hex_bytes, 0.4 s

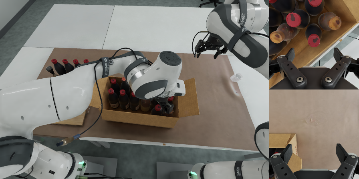R 383 539 532, 1 100 0, 99 -1 -11, 88. L 110 637 288, 1 100 -1, 64 -1 -77, 87. Camera 871, -1 85 52, 100 1 0

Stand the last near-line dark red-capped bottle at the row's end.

8008008008008008000007FF8018A2800800800002
